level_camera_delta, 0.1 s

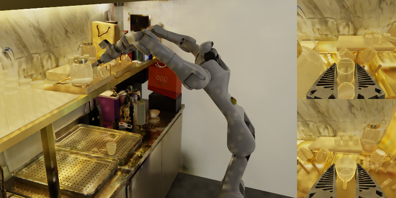R -273 454 2111, -81 54 23, 28 0 96, 68. L -373 469 1897, -76 58 31, 39 1 92, 61. Base. Camera 1069, 0 34 94, 100 0 0

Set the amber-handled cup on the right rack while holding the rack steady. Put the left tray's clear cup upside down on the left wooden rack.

R501508500500500499496 L502503502500500500495
